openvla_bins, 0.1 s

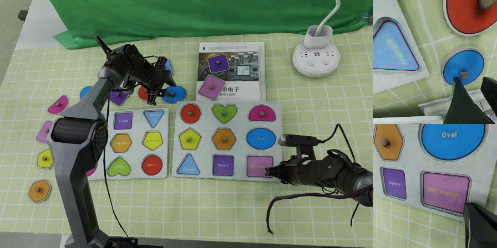R 243 127 810, -27 13 95, 96 8 26, 1. L -51 -106 940, 48 27 83, 22 -96 19, 31. Camera 837, -12 -41 -90

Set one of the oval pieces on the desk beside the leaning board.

128 128 128 128 128 128 5 128 128 128 128 128 128 82
